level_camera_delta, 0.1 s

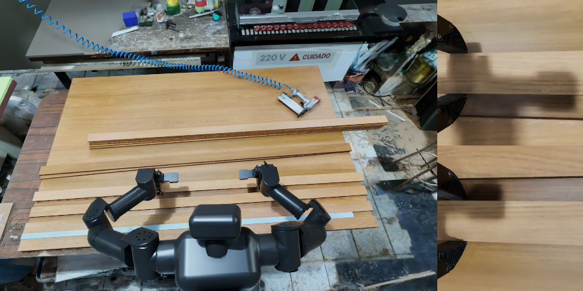R 223 1400 556, -1 99 13, -7 -13 99, 56. L -341 1396 520, 0 100 9, 6 9 -99, 56. Camera 1424, 0 87 50, 100 0 0

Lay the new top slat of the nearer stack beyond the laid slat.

R500507497500500500493 L500508497500500500494
